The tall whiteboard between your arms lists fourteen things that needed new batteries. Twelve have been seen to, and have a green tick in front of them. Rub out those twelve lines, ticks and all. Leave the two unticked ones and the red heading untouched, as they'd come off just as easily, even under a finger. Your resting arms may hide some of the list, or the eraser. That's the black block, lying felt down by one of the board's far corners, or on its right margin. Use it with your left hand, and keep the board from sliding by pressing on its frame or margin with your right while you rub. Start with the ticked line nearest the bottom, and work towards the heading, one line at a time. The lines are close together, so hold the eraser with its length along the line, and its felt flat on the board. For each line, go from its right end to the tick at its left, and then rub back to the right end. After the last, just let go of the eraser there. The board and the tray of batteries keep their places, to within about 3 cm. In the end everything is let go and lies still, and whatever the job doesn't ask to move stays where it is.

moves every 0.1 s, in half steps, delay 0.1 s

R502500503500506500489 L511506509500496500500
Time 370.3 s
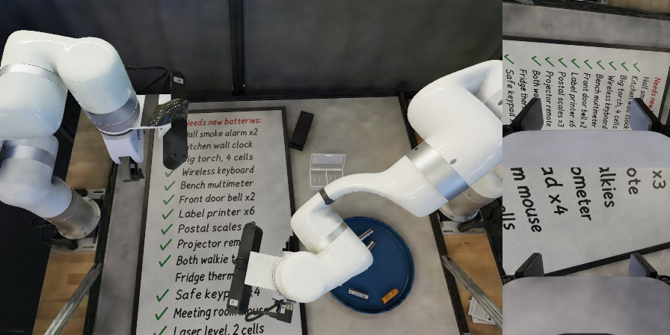C564 R514717283496599513483513402089e601614326 L438661334490599506489493599089e341606325

R503502508499514498489 L523512515500490500500
R506504515499526498482 L549530533499480498495
R509506523499538498487 L571542550499474498495
R515510534496550498482 L580552563497466500494
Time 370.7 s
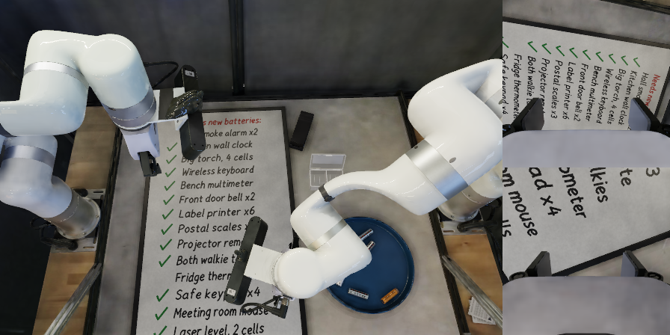C564 R516717284499599513468512406073e602614327 L446665339492600505478494597086e347604325

R518512539496558498487 L590554566499460498500
R521514549496568498482 L591556567499454498500
R522516551493576498487 L593558566498452497500
R524520554493580498481 L594558568499452498495
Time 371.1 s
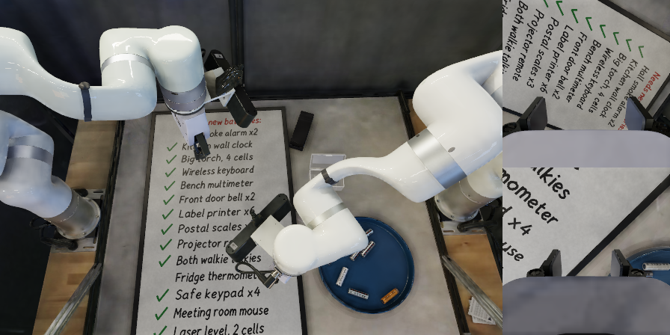C564 R520720292506600507427509432052e604612329 L466675352494600501448496586082e367599327

R523522552494584499487 L594558568499452498495
R523526545494588499482 L594556568500452497495
R521526542494592502487 L592556569500454497500
R519528536495590504481 L596558567500460497500
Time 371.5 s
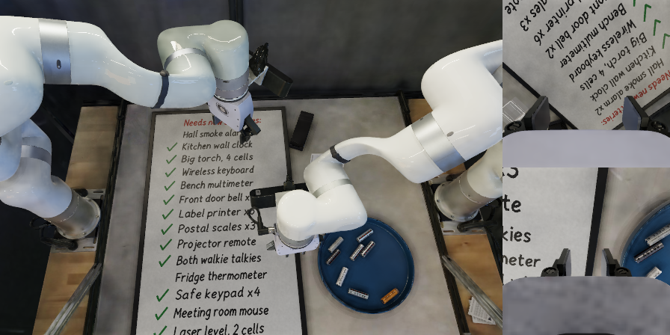C564 R524724301506600497400506493031e608609332 L487687366497600499420498561077e389601332

R518530531495590504487 L595558569502462499500
R516532523495588504485 L597556568502470499495
R513532518498586504490 L598556570503476498495
R510530510498580504488 L598558570502486499495
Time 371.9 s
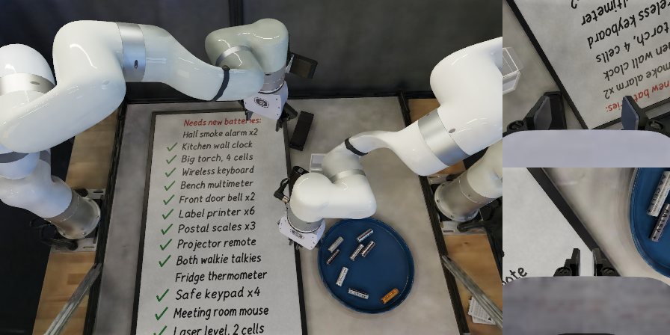C564 R526730307497600491421503561010e612607333 L507698379499600500407500538073e411610339

R508528507499574506493 L597560568500494500500
R508524507501566504500 L594570568
R508522504502560503500 L590576563
R504518505502550503500 L569586547
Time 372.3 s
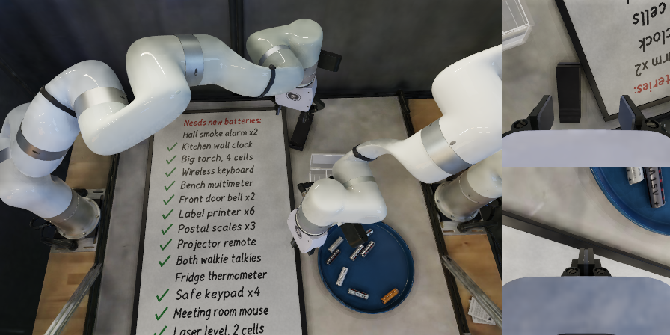C564 R527735307488599494466501594000e612607330 L526712393499600500406500533070e430629348

R502514503501540502500 L552592534
R501510504501528502500 L526572516
R501506502501516502500 L506548505
R501504502500508500500 L501516502
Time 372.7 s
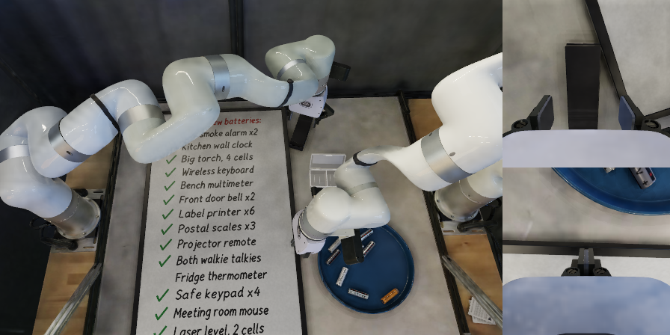C564 R527738308486599499493500600000e612608328 L535728399500600500406500533070e439648353

L499506498
hold
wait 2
R501504502 L502510499
R501508502 L503520498
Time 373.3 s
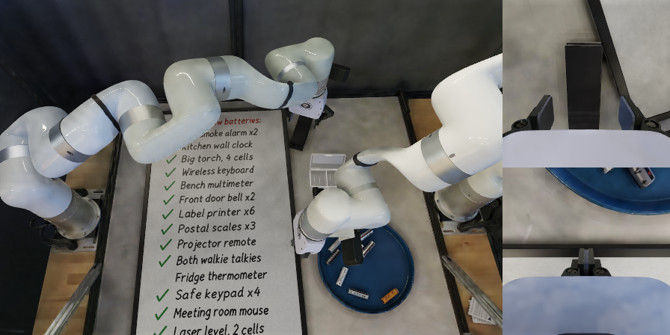C564 R527738308485599499495500600000e612608327 L535729399500600500406500533070e439649353

R503512500 L503536498
R503514500 L503546498
R503512500 L499542498500502500494
R501510502 L498534497500502500494
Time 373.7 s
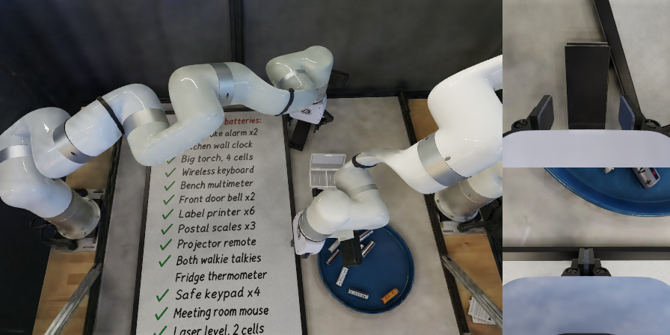C564 R527740308485599499495500600000e611608327 L536737399500600500406500533069e440652354

R500506500 L498522497
R502504499 L499514498
L500506500500500500491
L500502500500500500491
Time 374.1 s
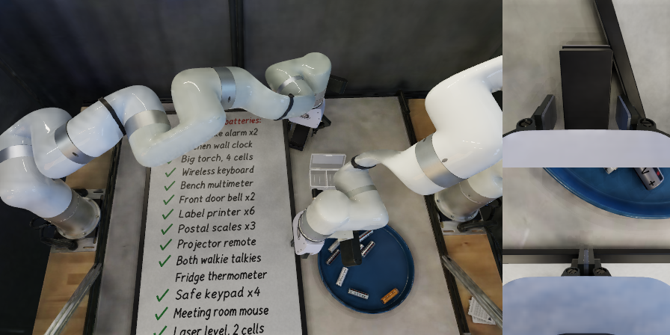C564 R527741308485599499495500600000e610609326 L536741398500600500406500534063e441653354

L499500498500500500481
L500500500500500500481
L500500500500500500481
L500500500500500500481
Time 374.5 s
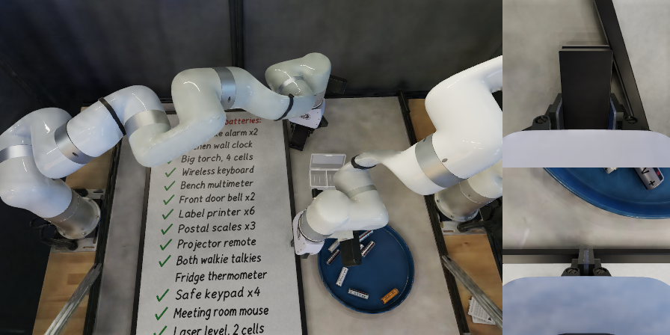C564 R527741308485599499495500600000e610609326 L536741398500600500406500534043e441653354

L500500500500500500481
L500500500500500500491
L500500500500500500491
L500500500500500500491
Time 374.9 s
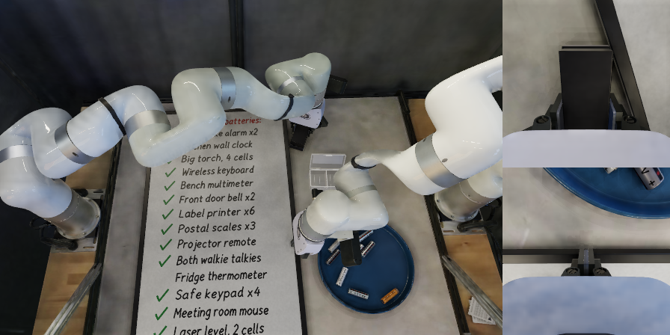C564 R527741308485599499495500600000e610609326 L536741398500600500406500534043e441653354

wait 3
R500502500500500500507 L500484500500500500507
L500470500
L474444502
L445428503
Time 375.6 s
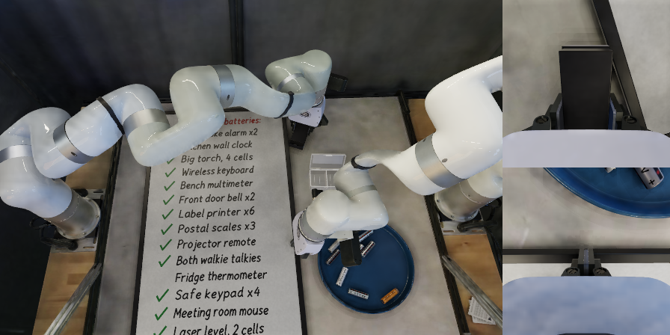C564 R527741308485599499495500600000e610609326 L534737398500600500406500534043e439649353

L406446500
L379478494
L369502459498498507500
L381502431
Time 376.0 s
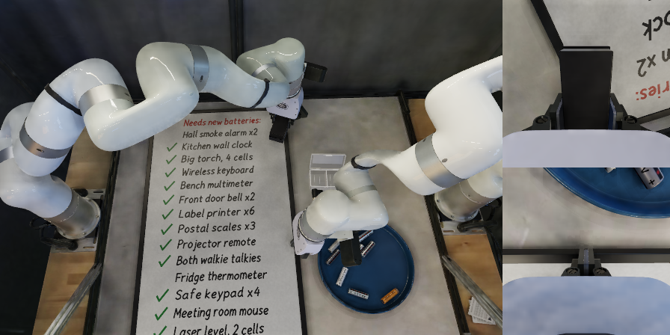C564 R527741308485599499495500600000e610609326 L516728397501600501406501534043e428627348

L402500406
L412502396
L428502387498500501500
L437500383500498500500
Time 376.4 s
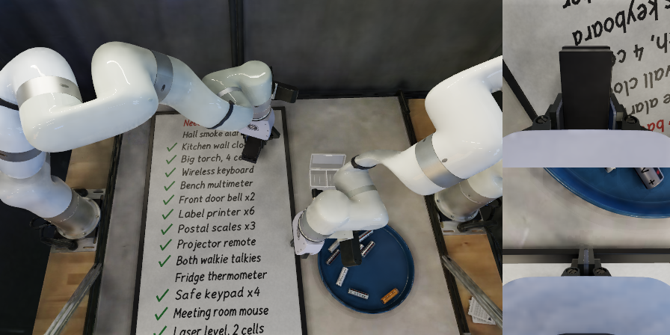C564 R527741308485599499495500600000e610609326 L497728378500600500405500532043e414612339

L448500377500486500500
L457500373498474501500
L471500372498462501500
L481500373500450500500
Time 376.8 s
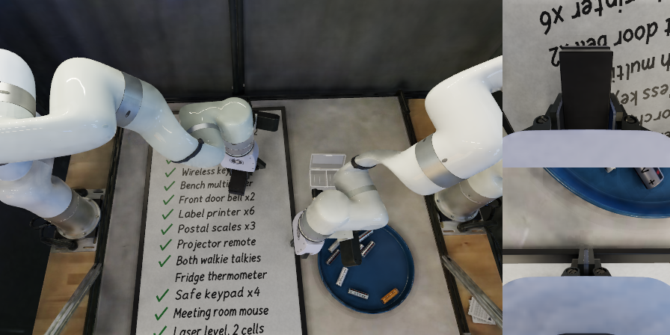C564 R527741308485599499495500600000e610609326 L488728353500600500401500515043e403605332

L493500371500440500500
L502500370498434501500
L513500372500430500500
L519500373500424500500
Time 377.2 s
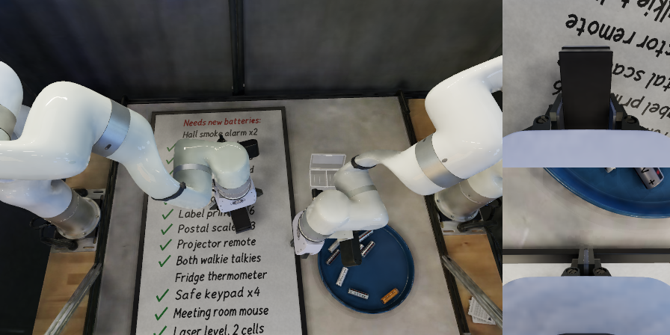C564 R527741308485599499495500600000e610609326 L487729326500600500407500462043e400604326

L517500371500424500500
L520498371500422500500
L520498371500428500500
L521500373502432499500
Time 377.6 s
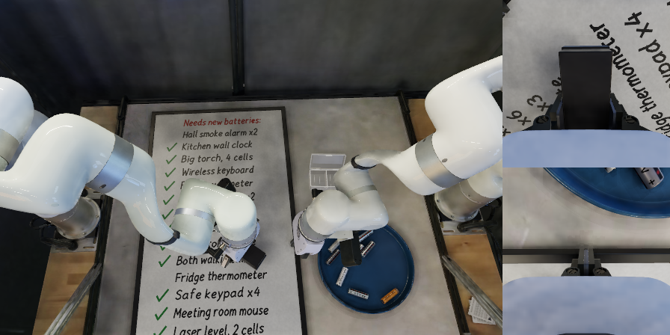C564 R527741308485599499495500600000e610609326 L490729299499600500449499414043e404606318

L520500371502438499500
L522502370499448498500
L522508377499460498500
L520514384500470500500
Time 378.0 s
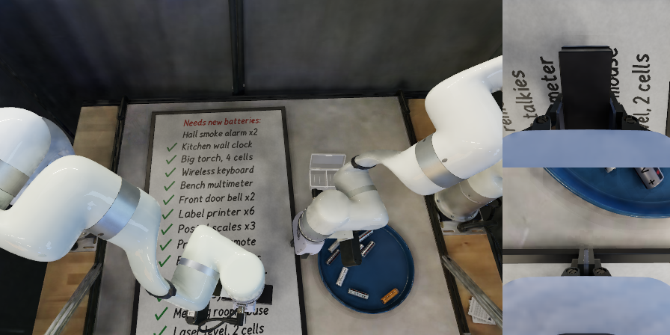C564 R527741308485599499495500600000e610609326 L494729272500600500494500400043e410611308

L517526411500484500500
L513536436
L506536471
L503528490
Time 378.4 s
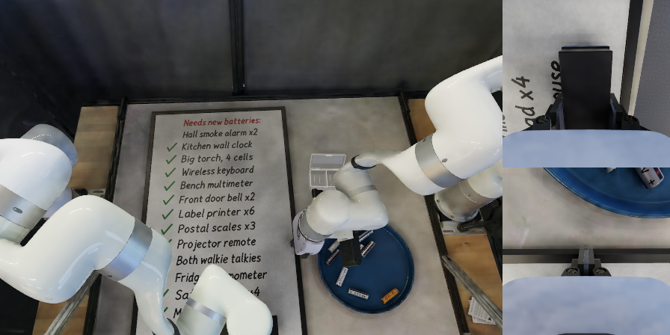C564 R527741308485599499495500600000e610609326 L496735256499600500504500400043e415617300

L503518500
L501512502
L501508502
L501506502
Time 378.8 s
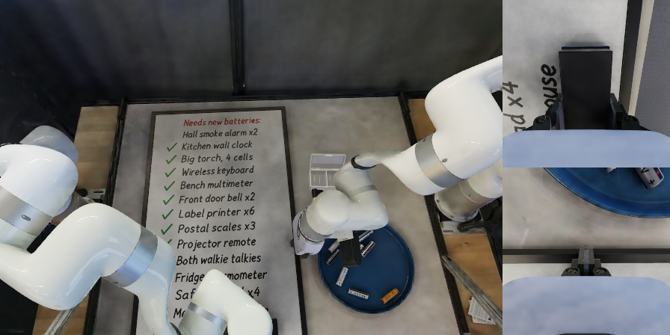C564 R527741308485599499495500600000e610609326 L497738255500600500504500400043e417619299

L500506500
L498506501
L498504501
L498504501
L500504503
L500504503
L498504501
L498504501
L498504501
L498504501
L498504501
L498504501
L498504501
L497500502
L495496504
L476498500
L457498499
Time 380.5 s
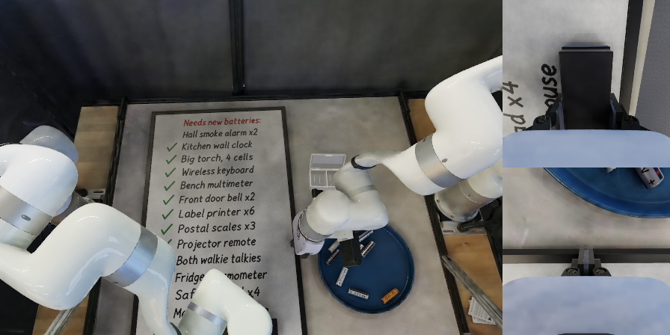C564 R527741308485599499495500600000e610609326 L496738255500600500504500400043e416618299

L429498497
L410500499
L393500496
L389498497
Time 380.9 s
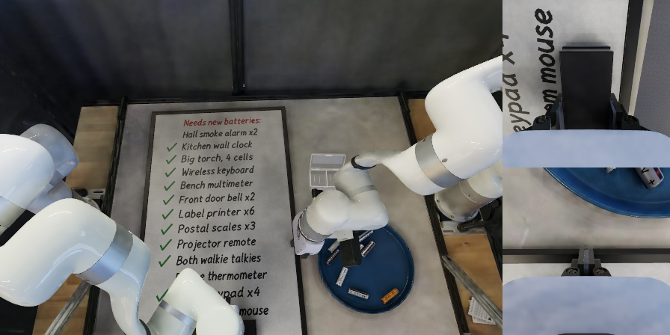C564 R527741308485599499495500600000e610609326 L481738254500600499505499400043e408613301

L386498496
L384500498
L392500497
L399500497
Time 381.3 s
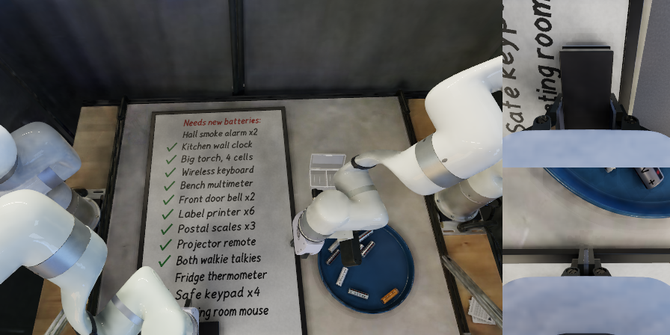C564 R527741308485599499495500600000e610609326 L458738253500600499505499400043e398606305

L423498499
L443498500
L484498499
L514498499
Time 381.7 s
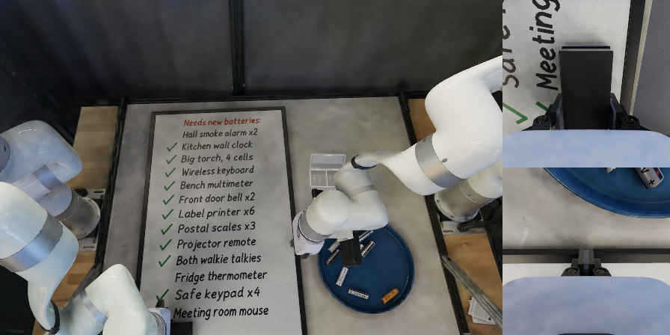C564 R527741308485599499495500600000e610609326 L443738253499600500504500400043e392603308

L547498500
L566498502
L588498502
L601498503
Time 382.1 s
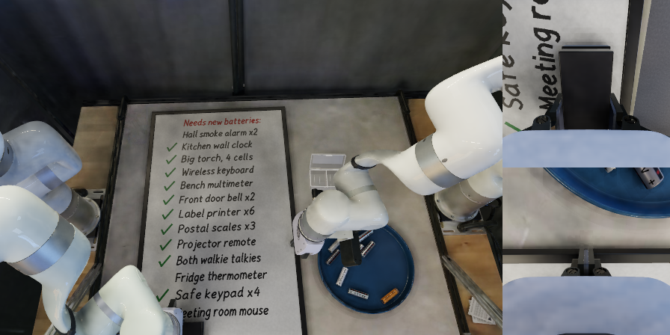C564 R527741308485599499495500600000e610609326 L453738253499600500503500400043e396605306

L612498505499498498507
L617498504
L614498504
L608498503
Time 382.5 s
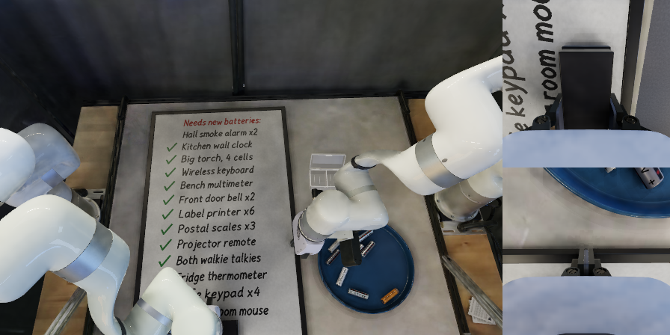C564 R527741308485599499495500600000e610609326 L475738254499600500503500400044e405611301

L593498502
L583498502
L557498500
L537498500
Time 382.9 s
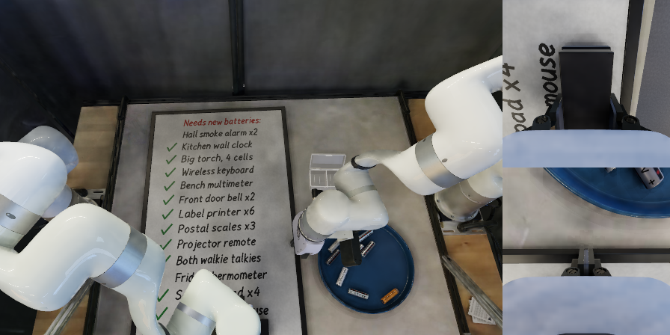C564 R527741308485599499495500600000e610609326 L492738255499600500504500400044e414617299

L523492518
L518488539
L518494556
L518504559
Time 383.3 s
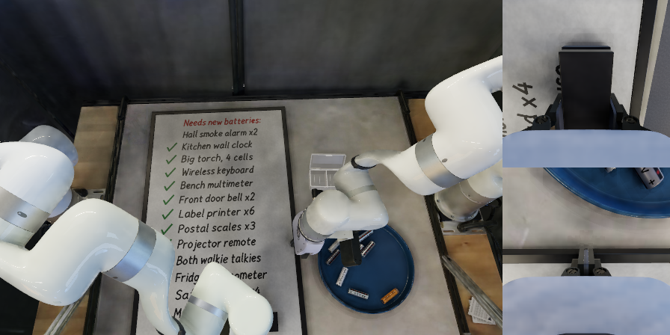C564 R527741308485599499495500600000e610609326 L497737260500600499503499400044e416618300

L489506535
L461502508
L426498494
L405498495
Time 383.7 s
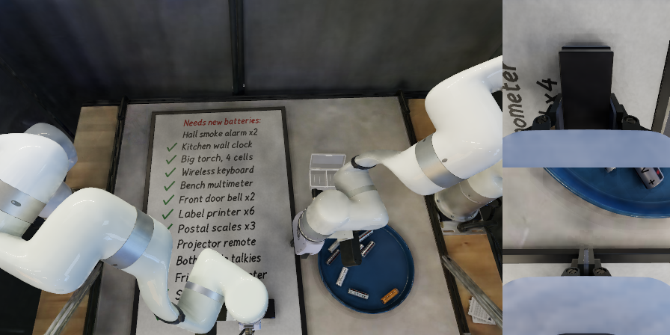C564 R527741308485599499495500600000e610609326 L493738266500600499505499400044e413615302

L386498496
L382498497
L379498497
L379500497
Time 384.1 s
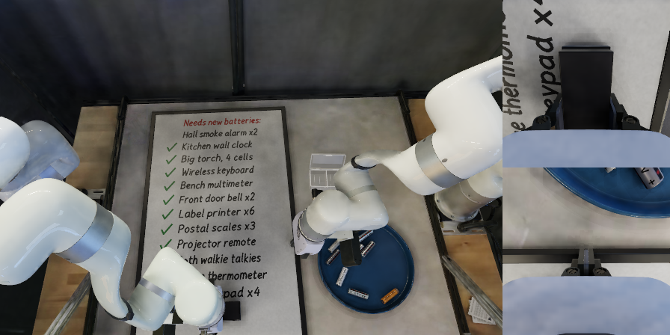C564 R527741308485599499495500600000e610609326 L470738265500600499505499400044e401607306

L384500498
L392500497
L416498497
L439498498
